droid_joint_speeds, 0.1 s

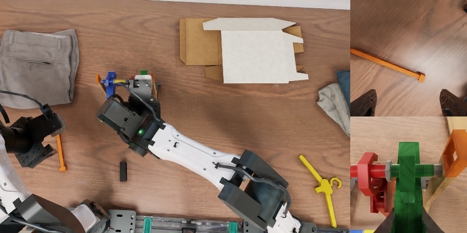R joints 62 122 93 -28 39 46, 344 148 135, 77 5 -64, 6 -100 -1, 20. L joints 45 82 66 -76 15 95, 189 381 164, 15 -20 -97, -76 -64 1, 59. Camera 48 39 921, 29 2 -96, 6 -100 0

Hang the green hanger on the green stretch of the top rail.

[-0.03, 0.06, 0.02, 0.06, -0.01, -0.03, 1.00, 0.00, 0.00, 0.00, 0.00, 0.00, 0.00, 0.36]
